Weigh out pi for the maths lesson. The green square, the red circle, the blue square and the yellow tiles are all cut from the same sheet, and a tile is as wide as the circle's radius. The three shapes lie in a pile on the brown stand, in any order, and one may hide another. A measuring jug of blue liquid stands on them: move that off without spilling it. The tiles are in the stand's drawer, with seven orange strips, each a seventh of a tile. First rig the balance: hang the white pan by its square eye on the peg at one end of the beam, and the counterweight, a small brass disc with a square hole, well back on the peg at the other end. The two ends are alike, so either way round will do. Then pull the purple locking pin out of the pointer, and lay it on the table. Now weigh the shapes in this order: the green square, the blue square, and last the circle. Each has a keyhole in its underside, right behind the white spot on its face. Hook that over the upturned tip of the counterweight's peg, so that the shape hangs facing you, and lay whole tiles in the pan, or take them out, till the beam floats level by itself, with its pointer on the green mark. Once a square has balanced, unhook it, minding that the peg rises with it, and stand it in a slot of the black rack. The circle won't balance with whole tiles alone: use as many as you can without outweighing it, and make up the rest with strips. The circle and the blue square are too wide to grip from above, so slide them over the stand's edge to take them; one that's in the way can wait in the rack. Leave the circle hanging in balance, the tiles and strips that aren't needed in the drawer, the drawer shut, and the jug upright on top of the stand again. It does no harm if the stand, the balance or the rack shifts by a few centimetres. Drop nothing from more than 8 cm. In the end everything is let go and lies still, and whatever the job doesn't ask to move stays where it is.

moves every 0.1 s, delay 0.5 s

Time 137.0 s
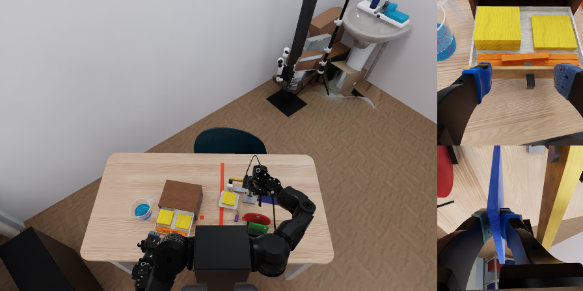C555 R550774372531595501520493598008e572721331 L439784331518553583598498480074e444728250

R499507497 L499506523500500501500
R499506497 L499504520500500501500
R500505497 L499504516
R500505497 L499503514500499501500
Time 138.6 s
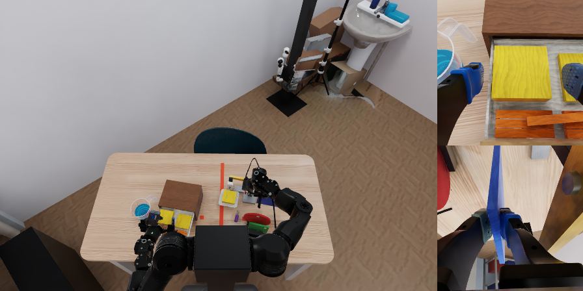C555 R550780372532595500520493598008e570723331 L437788350514556582599499484080e438737262

R499502497
R499502497
R499502498
R499502498
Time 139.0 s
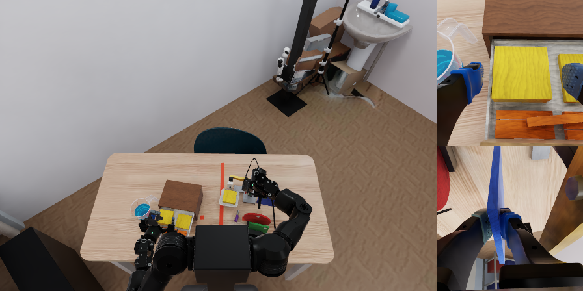C555 R550781372532595500520493598008e570725330 L437788350514556582599499484080e438738262

R499501498
hold
hold
hold
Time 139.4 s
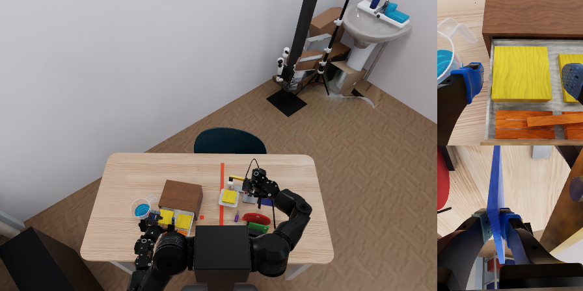C555 R551781372532595500520493598008e570725330 L437788350514556581599499484080e438738262

hold
hold
hold
hold
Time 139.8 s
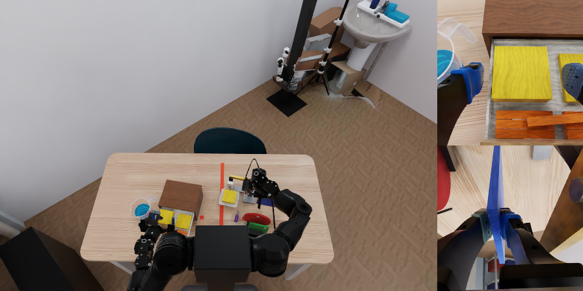C555 R550781371532595500520494598009e570725330 L437788350514557581599499484080e438738263

R500501500500500500515 L501506503
R500501500500500500515 L502512505501500499500
R501500501500500500511 L502510505
R501498503 L502507503
R498489503502500502500 L502505501
R496481504503500503500 L502506500
R496478504503500503500 L501503500
R498479505503501503500
R499483505502501503500
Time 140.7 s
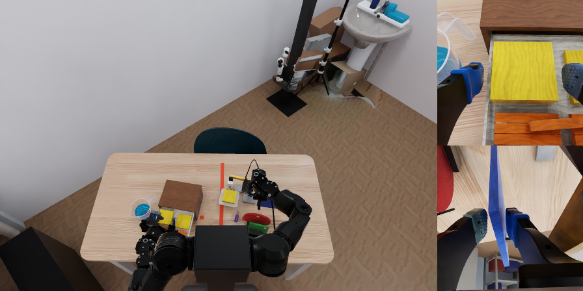C555 R550781371531595499520495598021e570725330 L437792351514556582599500484080e439739264

R501489504
R501490504 L501499501500500499470
R500490503502500501500 L501499501500500499470
R499489504 L501499500500500500482
